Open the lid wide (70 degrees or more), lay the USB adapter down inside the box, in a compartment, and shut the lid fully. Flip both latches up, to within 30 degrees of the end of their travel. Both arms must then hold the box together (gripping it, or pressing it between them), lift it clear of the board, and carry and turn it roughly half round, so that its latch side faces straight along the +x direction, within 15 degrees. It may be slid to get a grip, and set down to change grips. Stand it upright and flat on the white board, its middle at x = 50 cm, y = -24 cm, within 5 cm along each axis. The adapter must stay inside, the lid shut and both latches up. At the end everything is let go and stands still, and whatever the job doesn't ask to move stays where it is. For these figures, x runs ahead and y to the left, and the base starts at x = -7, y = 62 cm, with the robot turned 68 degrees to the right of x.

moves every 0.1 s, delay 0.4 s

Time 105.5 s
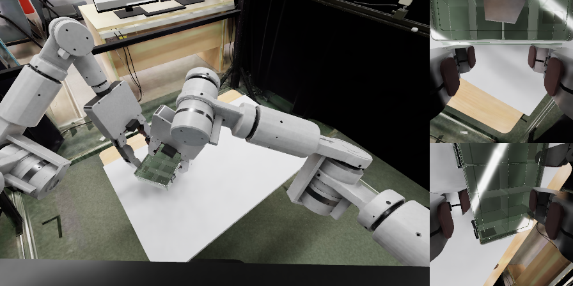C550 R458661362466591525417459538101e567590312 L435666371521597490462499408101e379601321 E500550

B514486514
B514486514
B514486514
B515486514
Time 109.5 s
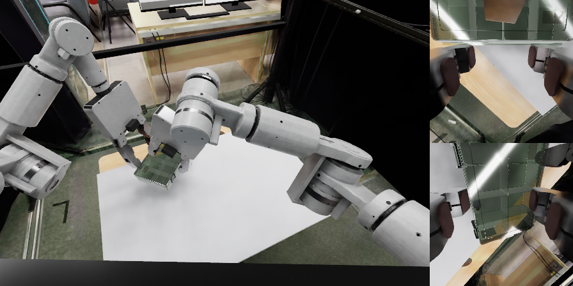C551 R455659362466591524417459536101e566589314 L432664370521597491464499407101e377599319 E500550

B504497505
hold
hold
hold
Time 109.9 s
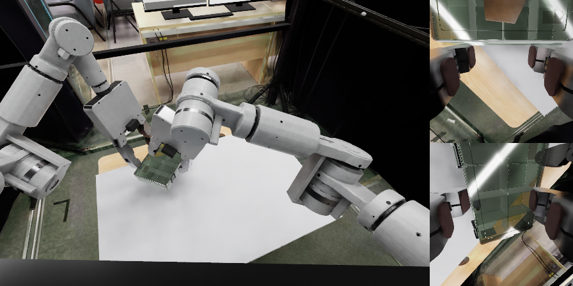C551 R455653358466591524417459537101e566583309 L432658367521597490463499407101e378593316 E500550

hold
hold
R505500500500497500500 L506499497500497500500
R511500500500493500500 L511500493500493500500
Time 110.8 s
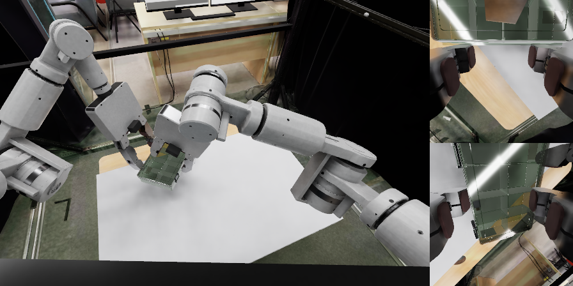C550 R459657362465591523415459532101e570588313 L436662369522597492468499405101e379600319 E500550

R510500500500495500500 L511500494500495500500
R509499500500495501500 L511500494500495500500
R511499499500493500500 L512500493500493500500
R512500501500493500500e507506499 L513500492500493500500
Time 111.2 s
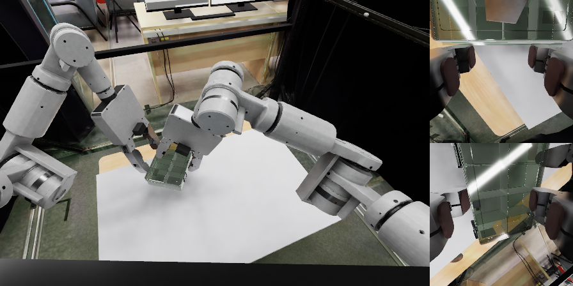C550 R465657361462591519412459522101e575591314 L441662366523597494479499402101e382603318 E500550

R512500500500493500500e507508498 L514500492500493500500
R510500498499494500500 L512500494500494499500
R510499499500494501500 L512500494500494499500
R510499500500494501500 L513500493500493500500
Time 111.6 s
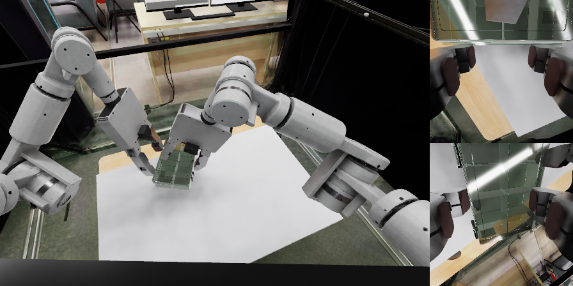C550 R469657361461591515410459513101e580592315 L445662363523597496489499401101e385607316 E500550

R511500500500494500500 L514500493500493500500
R512499500500494500500 L514500493500493500500
R511499499500494500500e503505498 L513500493500494500500
R510499500500494500500e501506498 L513500493500494499500
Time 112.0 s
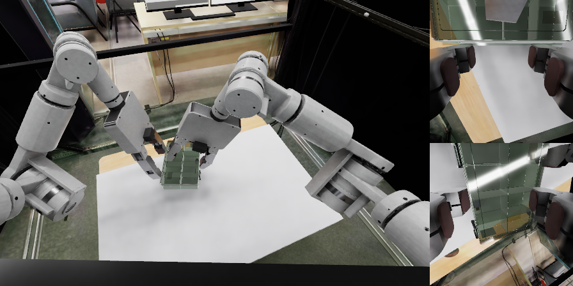C550 R474657361459591511409459504101e584594315 L450662360523597499499499400101e389610314 E500550

R509500499499493501500 L514500493500493499500
R510500499499493500500 L514500493500493500500
R511499500500494500500 L514499493500494500500
R510499500500494501500 L514499494500494500500
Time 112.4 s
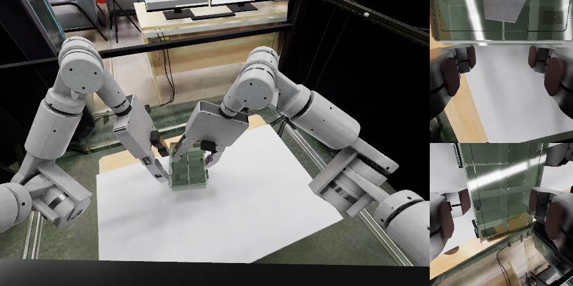C550 R480657360459591507409459495101e587594315 L455662357523597501510499400101e394613313 E500550

R506500500500497500500 L509500496500496500500
R506499500500497500500e498504498 L509500496500496500500
R509499499500494500500e499504498 L512499495500494500500
R509500498499494500500 L514499493500494499500e504501499
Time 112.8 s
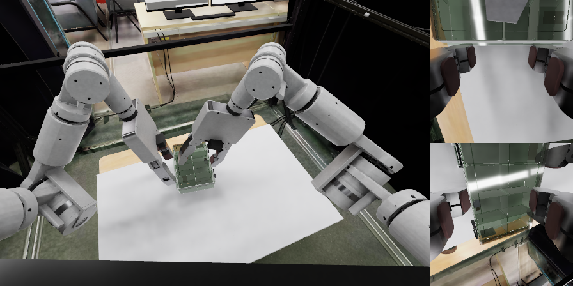C550 R484658360458591502410459485101e589594316 L460662354523597504519499402101e398615311 E500550

R509499499500494500500 L515500494500494499500e502501500
R509499500500494501500 L513500495500493500500
R507500500500496501500 L510499495500495500500
R507499499500496500500 L510499495500496500500
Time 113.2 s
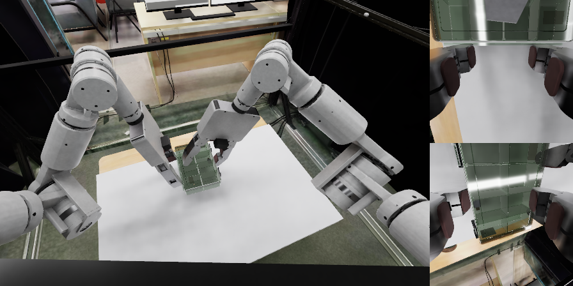C550 R488658359459591498411459478101e590595316 L465662352522597505527499404101e402616310 E500550

R509499498500494500500e498500500 L512500495500495500500e502499501
R510500500500494500500e498501499 L514500494500494500500e504499501
R508500499499494500500 L512500495501494500500
R509499499499494500500 L514499494500494499500
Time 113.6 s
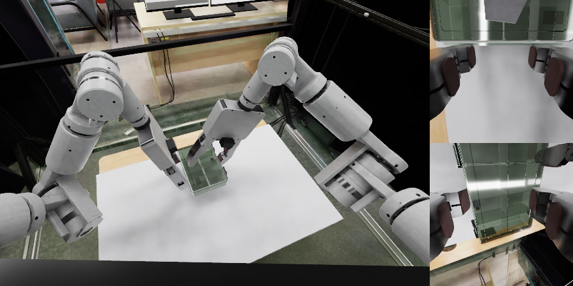C550 R492657359458591495414459471101e592594316 L469662350522597507535499406101e405617309 E500550

R507499499500496500500 L513499494500495499500e507500499
R507499500500496500500 L512499496500495500500e500497503
R508499499500494501500 L512500496500494500500
R509499499500494501500e499501500 L513500495501494500500
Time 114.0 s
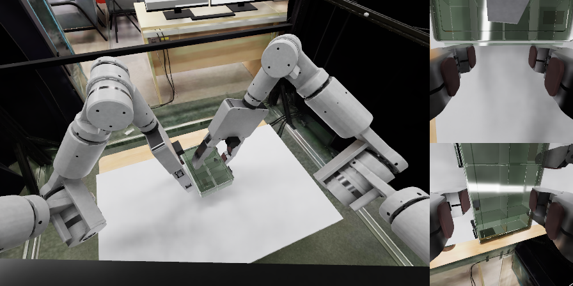C550 R496658358459591491417459462101e592594317 L475662347521597509543499410102e409617308 E500550

R510500500500495500500e497500500 L514499495500494500500
R508500498500495500500 L514499495500494500500e502495504
R507499499500495500500 L512499496500495500500e498494506
R507501499500495500500 L510501497500496500500
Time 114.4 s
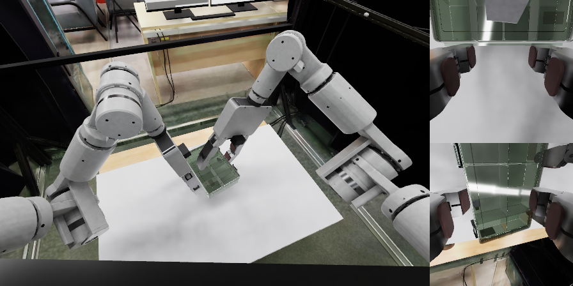C550 R500657358460591488421459455101e593592317 L480662345520597511551499414101e412617307 E500550

R507502499500495500500 L511502496500495499500
R507502499499496500500 L511503496500495500500
R506502500499497500500 L510503497500496500500e502497502
R505502500500497500500 L509502497500496500500e499497503
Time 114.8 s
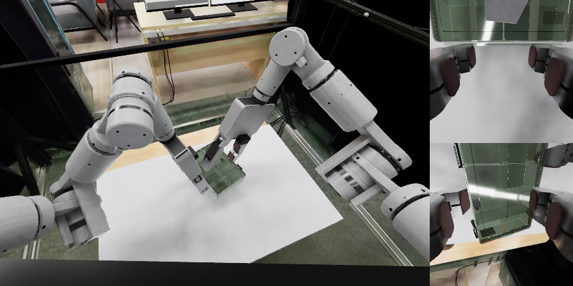C550 R504657358461591484424459449101e593592318 L485663343519597512558499419101e415616308 E500550

R503504499 L504503499
R501506499e496507497 L503505500
R500507499e494507497 L502506500
R499506498499499500500 L501506500
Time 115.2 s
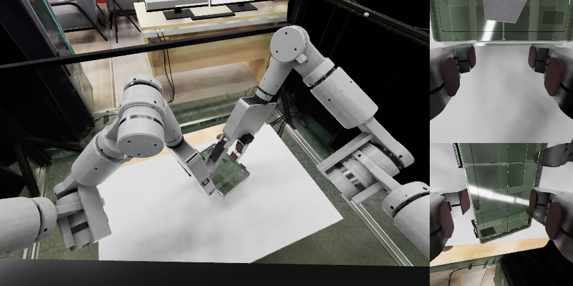C550 R507659357463591482428459444101e593591318 L489664341518597513564499423101e417616307 E500550

R500505499 L502505500501499500500
R500504500 L501504500
R499504499 L501503500e494500502
R499503499 L501503500e494499502
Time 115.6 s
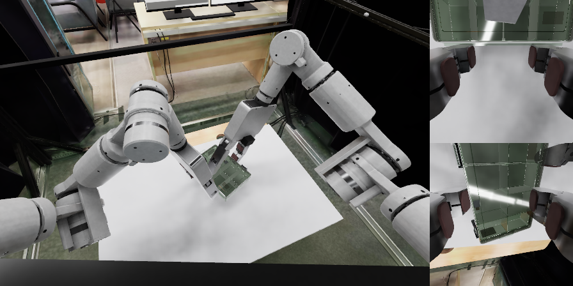C550 R508661357463591481428459443101e593593317 L490666341517597514565499424101e417617307 E500550

R499503500 L500503501
R499503500 L500503501
R499503499 L500503500
R499502499 L501502500
